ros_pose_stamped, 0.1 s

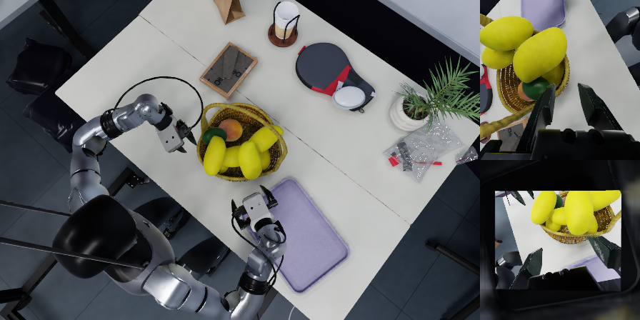R 283 -124 133, 37 79 -50, 92 -39 7, 82. L 282 96 126, 6 -63 -77, -90 31 -32, 34. Camera 146 -216 1075, 20 18 -96, 65 -76 0
right_pose: {position: {x: 0.2831, y: -0.1244, z: 0.1330}, orientation: {x: -0.711, y: -0.492, z: -0.433, w: 0.253}}
right_gripper: {position: 0.0818}
left_pose: {position: {x: 0.2818, y: 0.0963, z: 0.1259}, orientation: {x: 0.506, y: -0.793, z: 0.301, w: 0.155}}
left_gripper: {position: 0.0341}

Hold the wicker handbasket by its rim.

left_pose: {position: {x: 0.2853, y: 0.0943, z: 0.1229}, orientation: {x: 0.450, y: -0.846, z: 0.262, w: 0.117}}
left_gripper: {position: 0.0343}
